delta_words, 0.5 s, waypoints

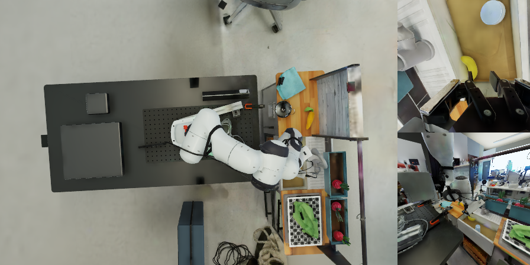R 560 1967 -188, 29 95 5, -93 28 23, 33. Camera 2009, -1 100 -3, 100 1 0

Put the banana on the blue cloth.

R left 5 down 15 away 34 tipnear 6 ccw 14 tipright 5 close 1
